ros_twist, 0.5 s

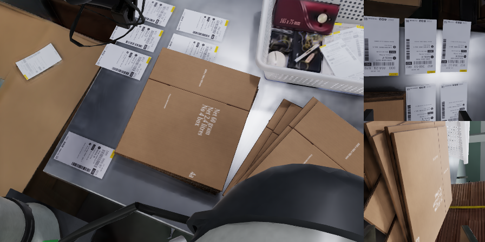R 158 -170 103, 78 -54 -32, 24 -21 95, 88. L 531 230 209, 26 1 -97, 97 4 26, 87. Camera 68 -68 852, 35 16 -92, 38 -92 -1

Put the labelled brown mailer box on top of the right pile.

right_twist: {linear: {x: 0.001, y: 0.000, z: 0.000}, angular: {x: 0.00, y: 0.00, z: 0.00}}
right_gripper: {position: 0.088}
left_twist: {linear: {x: 0.000, y: 0.000, z: 0.000}, angular: {x: 0.00, y: 0.00, z: 0.00}}
left_gripper: {position: 0.088}
